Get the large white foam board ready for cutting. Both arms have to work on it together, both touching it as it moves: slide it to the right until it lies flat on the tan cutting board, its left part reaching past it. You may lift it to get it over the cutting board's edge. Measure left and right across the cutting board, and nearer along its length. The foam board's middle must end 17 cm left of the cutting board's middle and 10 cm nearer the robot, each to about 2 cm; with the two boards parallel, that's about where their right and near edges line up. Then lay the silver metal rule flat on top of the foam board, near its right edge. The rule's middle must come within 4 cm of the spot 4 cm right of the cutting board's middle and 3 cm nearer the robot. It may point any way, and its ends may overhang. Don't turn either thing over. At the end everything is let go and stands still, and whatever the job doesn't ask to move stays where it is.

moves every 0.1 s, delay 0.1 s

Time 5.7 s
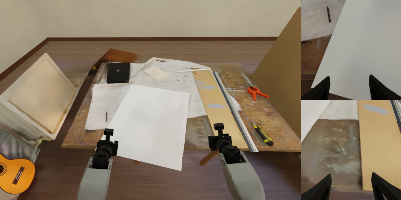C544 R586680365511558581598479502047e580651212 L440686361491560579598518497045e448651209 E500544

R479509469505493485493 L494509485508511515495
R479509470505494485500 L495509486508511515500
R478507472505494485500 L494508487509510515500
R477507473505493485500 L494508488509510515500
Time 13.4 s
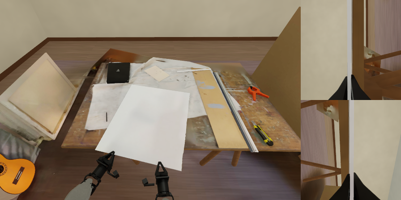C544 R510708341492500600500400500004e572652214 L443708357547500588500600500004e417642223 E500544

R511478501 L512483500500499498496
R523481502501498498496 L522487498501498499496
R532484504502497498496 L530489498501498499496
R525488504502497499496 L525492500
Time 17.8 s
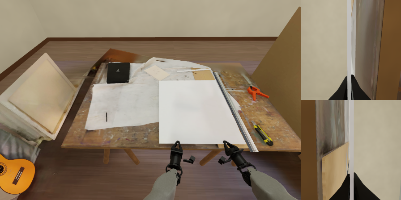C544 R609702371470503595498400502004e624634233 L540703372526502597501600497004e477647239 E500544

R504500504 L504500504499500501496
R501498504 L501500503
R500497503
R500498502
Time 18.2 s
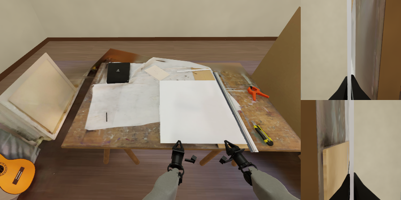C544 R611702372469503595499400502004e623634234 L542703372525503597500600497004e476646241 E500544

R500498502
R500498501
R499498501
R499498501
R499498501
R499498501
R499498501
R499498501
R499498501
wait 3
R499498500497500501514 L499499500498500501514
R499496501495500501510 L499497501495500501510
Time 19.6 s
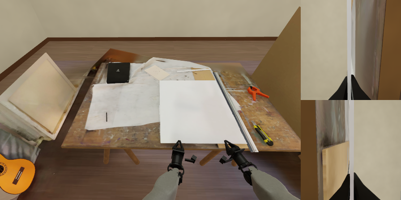C544 R611702372469503595499400503005e624634234 L542703373525504597500600496005e476646241 E500544

R499496500492500501517 L500495501493501500517
R505501499489501500510 L499492502493500500510
R509502498488501500512 L498498500490500500512
R509504497486501500507 L498500498489500500508e483502501
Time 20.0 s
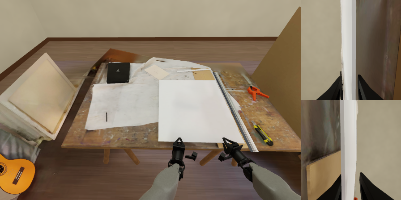C544 R608700374467514594500401515024e627632232 L543702375526517595499598482024e473647241 E500544

R507506495486501500500 L498500497489500500500e483501503
R506507494487501500500 L496500499490500500500
R506508490489501500500 L494498498493499500500
R506507488491501500500 L495500493493499500500
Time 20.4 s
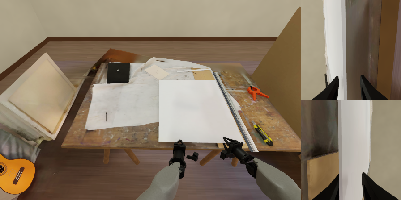C544 R608701373467530589501405532029e632629230 L543705371526535590498593464029e468648240 E500544

R506506484492501499500 L496499489495499500500
R507506481492502499500 L497497487496500499500
R507501485493506503500 L498487481
R507498490493509506500 L497476480
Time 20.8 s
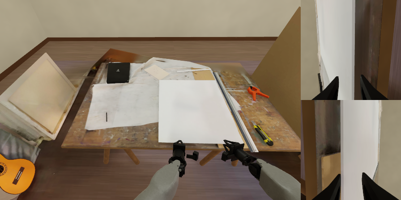C544 R609701368468539587502409541029e635627227 L542703368526543587499590456029e464648238 E500544

R505497493493511508500 L494467484
R504497493492513510500 L492464487
R504500493493510507500 L492473492
R502501495492510508500 L493480496503500500500
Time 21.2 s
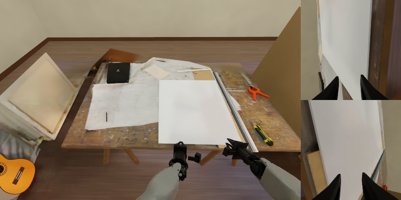C544 R611696368476541588517413546029e636627223 L542693361526544586499589455029e458650232 E500544

R504499498491513510500 L494484497
R503498502491514512500 L496488498e489499502
R503499505491514512500 L498494500e493499503
R503501506490515512500 L498498501
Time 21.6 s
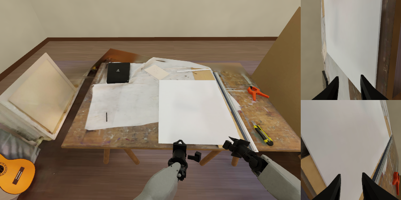C544 R613693369486548586539423550029e634629221 L540687360526543586499590456029e454650232 E500544

R502502507490515512500 L497498502
R501501510491514512500 L498498502
R502501511491514513500 L498498502
R503503510491515513500 L498498502
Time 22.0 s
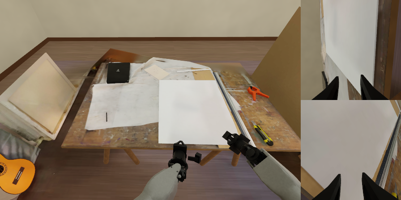C544 R614692373495557582561437548029e628632224 L540687359527543586498590456029e453650232 E500544

R502504510491515512500 L498498501
R502507509491514513532 L498498501
R501507510491514513532 L498498502
R503507511490515513519 L498498502
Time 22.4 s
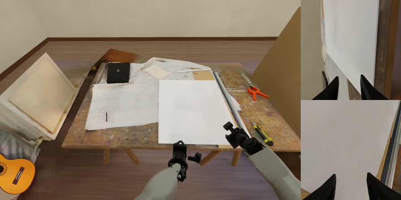C544 R616691378501565576579453539049e621636230 L540687359526543586498590456029e453650232 E500544

R501507511490514513500 L499499501
R500506511491514513500 L499499501
R500507511491514513500
R499508510491514514500
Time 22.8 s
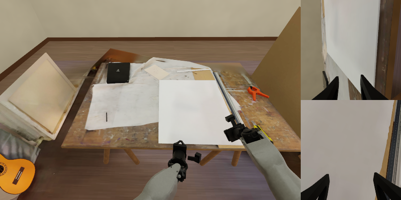C544 R618691383505574567592471525060e613638239 L540687359526542587499590457029e453650232 E500544

R499508510492513513500
R498507506494509509500
R497507504495507507500
R498508503495507508500
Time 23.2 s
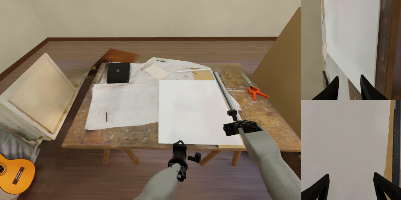C544 R619691387505580560598484513060e606639247 L540687359526542587499590457029e453650232 E500544

R499510502494508508500
R498510501494507507500
R497507504495506507500
R497506504495506508500
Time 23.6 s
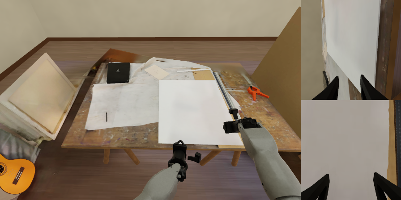C544 R619693389504584555600493502060e601639253 L540687359526542587499590457029e453650232 E500544

R498506501497504506500
R497506499498501503500
R496508496
R497508495
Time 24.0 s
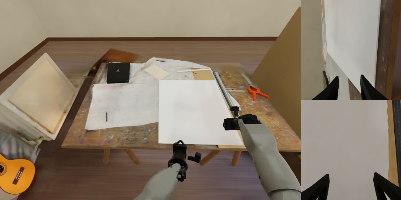C544 R620691392503585553600498498060e599638257 L540687359526542587499590457029e453650232 E500544

R498508495
R498508495
R498508495
R498506496
R498504497
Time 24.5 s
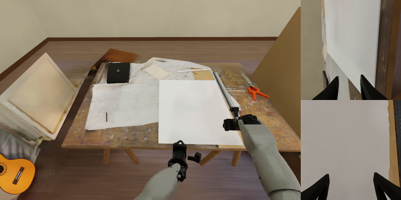C544 R620692391503585552600498497060e599638257 L540687359526542587499590457029e453650232 E500544

R499502499
R499501500
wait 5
B505498500
B509495500
B513493500
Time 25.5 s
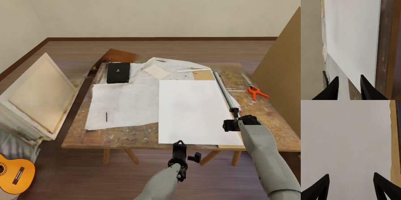C544 R619693391502586552600499498060e599638257 L540687359526542587499590457029e453650232 E500544

B516491500
B517490500
B517490500
B517490500
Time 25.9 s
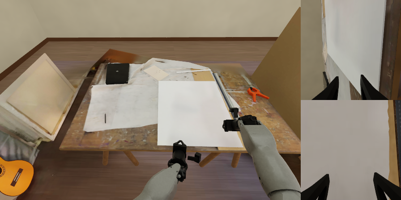C544 R619693391502586552600499498060e598638256 L540687360526542587499590457029e453650232 E500544

B517490500
B517490500
B517490500
B517490500
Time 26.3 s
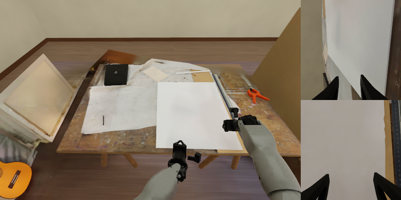C544 R619693391502586552600499498060e598638256 L540687360526542587499590457029e453650232 E500544

B517490500
B517490500
B517489500
B517489500
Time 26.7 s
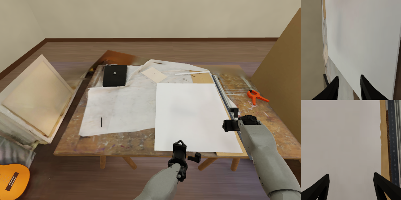C544 R619693391502586552600499498060e598638256 L540687360526542587499590457029e453650232 E500544

B517489500
B517490500
B517490500
B517490501
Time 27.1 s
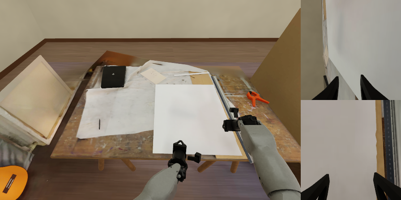C544 R619693391502586552600499498060e598638256 L540687360526542587499590457029e453650232 E500544

B517490500
B517490500
B517490500
B517490500
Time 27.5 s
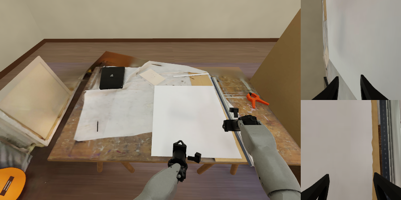C544 R619693391502586552600499498060e598638256 L540687360526542587499590457029e453650232 E500544

B517490500
B518490500
B518490500
B518490500
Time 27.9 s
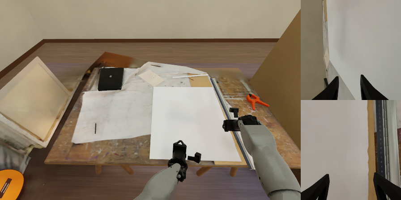C544 R619693391502586552600499498060e598638256 L540687360526542587499590457029e453650232 E500544

B517490500
B517490500
B517489500
B517489500
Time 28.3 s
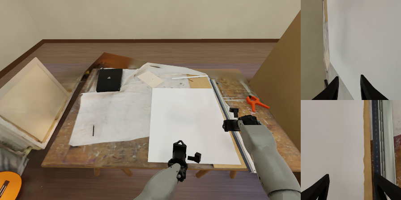C544 R619693391502586552600499498060e599638256 L540687360526542587499590457029e453650232 E500544

B517489500
B517490500
B517490500
B517490500
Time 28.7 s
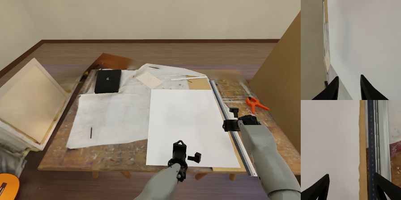C544 R619693391502586552600499498060e598638256 L540687360526542587499590457029e453650232 E500544

B517490500
B517490500
B517490500
B517490500
